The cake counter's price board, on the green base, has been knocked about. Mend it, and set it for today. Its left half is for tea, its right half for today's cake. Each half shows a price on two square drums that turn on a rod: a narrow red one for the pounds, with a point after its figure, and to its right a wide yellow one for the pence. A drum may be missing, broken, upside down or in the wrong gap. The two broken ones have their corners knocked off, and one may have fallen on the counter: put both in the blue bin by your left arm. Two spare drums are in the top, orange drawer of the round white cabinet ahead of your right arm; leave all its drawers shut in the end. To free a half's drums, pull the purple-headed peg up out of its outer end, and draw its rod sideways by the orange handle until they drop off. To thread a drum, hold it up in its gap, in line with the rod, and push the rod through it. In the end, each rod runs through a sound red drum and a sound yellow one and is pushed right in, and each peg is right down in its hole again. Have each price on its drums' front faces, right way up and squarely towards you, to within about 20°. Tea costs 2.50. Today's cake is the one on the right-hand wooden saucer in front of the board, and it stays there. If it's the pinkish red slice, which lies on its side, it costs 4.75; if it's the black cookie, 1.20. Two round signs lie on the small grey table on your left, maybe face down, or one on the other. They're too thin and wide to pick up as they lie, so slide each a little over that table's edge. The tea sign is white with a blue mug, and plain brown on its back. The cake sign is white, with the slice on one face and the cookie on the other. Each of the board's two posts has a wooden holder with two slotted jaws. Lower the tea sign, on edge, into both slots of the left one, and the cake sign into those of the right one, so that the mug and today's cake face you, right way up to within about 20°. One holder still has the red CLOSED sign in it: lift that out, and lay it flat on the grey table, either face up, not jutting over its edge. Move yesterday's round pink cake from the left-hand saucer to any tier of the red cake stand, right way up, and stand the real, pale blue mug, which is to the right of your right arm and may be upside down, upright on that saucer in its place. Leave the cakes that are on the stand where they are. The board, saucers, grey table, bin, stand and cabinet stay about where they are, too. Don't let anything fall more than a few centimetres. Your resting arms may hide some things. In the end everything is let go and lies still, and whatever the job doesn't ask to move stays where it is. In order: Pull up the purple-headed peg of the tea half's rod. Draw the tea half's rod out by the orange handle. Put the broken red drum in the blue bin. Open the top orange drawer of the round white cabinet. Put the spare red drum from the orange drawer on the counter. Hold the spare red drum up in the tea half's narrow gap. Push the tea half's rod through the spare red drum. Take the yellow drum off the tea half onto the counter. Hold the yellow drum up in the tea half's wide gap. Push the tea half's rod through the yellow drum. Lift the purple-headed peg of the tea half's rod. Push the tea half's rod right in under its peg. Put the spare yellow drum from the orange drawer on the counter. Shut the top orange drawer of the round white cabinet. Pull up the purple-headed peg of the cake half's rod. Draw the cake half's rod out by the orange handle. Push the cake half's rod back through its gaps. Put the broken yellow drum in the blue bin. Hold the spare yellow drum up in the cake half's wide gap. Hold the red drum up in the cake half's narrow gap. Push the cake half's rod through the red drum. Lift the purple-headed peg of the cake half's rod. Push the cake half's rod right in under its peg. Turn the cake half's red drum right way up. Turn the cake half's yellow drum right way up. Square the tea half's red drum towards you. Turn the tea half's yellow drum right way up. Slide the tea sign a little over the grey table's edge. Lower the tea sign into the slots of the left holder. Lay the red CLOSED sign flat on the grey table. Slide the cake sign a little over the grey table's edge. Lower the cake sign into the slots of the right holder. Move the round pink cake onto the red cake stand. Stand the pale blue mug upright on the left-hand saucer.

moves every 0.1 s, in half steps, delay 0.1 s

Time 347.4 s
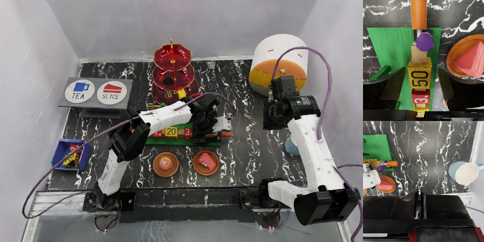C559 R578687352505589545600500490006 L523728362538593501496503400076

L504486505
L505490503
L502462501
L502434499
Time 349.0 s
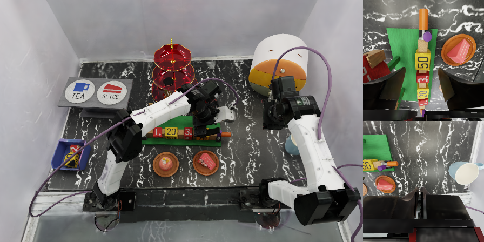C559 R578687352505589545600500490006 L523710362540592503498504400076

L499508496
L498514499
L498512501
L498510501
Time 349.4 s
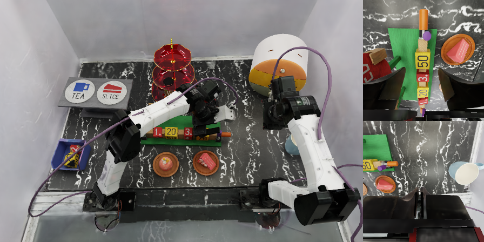C559 R578687352505589545600500490006 L523710362540592503498504400076

L501508502
L501508502
L501506502
L501506502
L501506502
L501506502
L501506502
L501506502
L501506502
L501504502
L501504502
L501504502
L501504502
L444502502508500500500
L390498501516500499500
L341486498525502499494
L335442521536502489494
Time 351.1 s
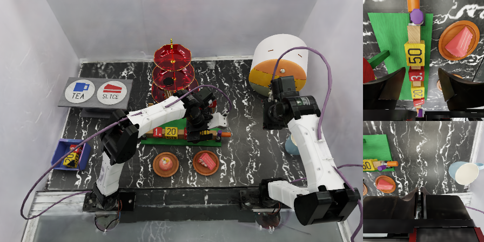C559 R578687352505589545600500490006 L511717358536593502497503400075

L332438524536500489491
L351454525538504489495
L378478519533508492500
L396492516530510495500
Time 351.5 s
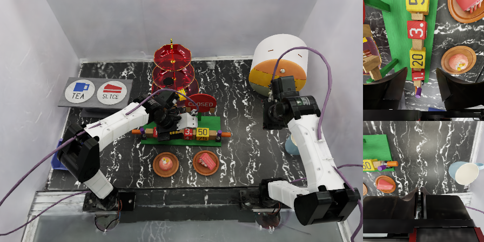C559 R578687352505589545600500490006 L482712359537592515501516401066

L439510518524510495500
L471526517519510494500
L499516517515510494500
L509500516512508492500
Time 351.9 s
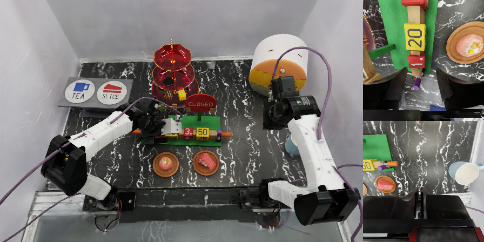C559 R578687352505589545600500490006 L473718358536591519499521402066

L512484519512506492500
L509484516510504493500
L507484510507504494500
L505486509507504494500
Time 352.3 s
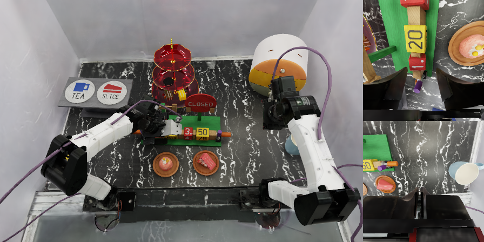C559 R578687352505589545600500490006 L474717360538590521497524403066

L504488505505502494500
L504488505505502494500
L504490501
L504494499
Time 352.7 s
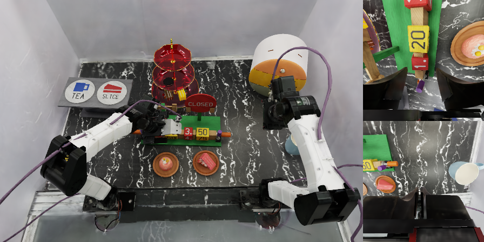C559 R578687352505589545600500490006 L474716361539589523497526404066

hold
hold
L499502496
L498502499
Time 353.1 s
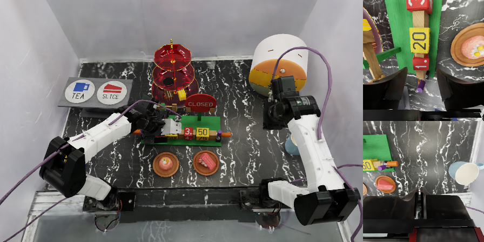C559 R578687352505589545600500490006 L475716361541588523497527404066

L498502499
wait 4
L499512504
L499524511
L500536515
L502542520
L504548520
L504546520
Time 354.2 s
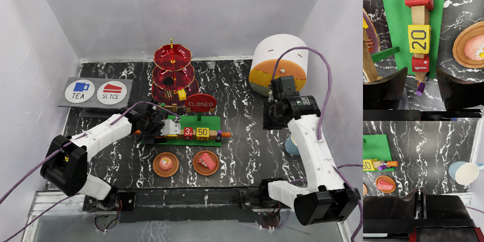C559 R578687352505589545600500490006 L474720363540588523498527404066

L506542519
L505536517
L506528513
L505520509
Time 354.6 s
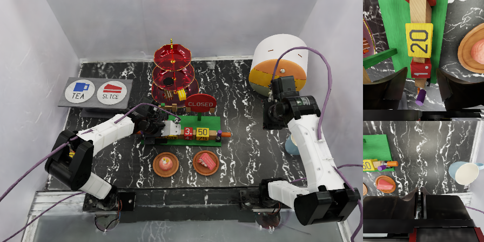C559 R578687352505589545600500490006 L474724364540588524497527404066

L504514507
L504512505
L502514501496500501494
L501514502497500503494
